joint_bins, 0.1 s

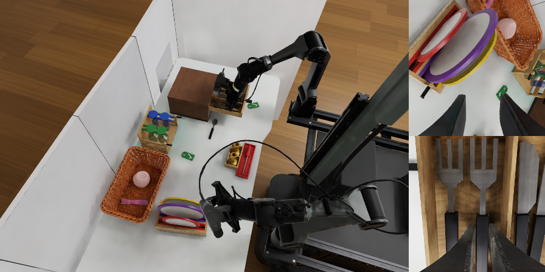R joints 19 97 -58 -6 46 23, 321 -209 109, 17 1 -99, 2 -100 0, 11. L joints 18 53 -42 -28 47 -21, 261 316 263, 65 -15 -74, 57 -55 61, 30. Camera 206 568 1107, 15 -50 -85, -96 -29 0

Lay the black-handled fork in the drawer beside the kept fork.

128 128 128 128 128 128 0 128 128 128 128 128 128 77
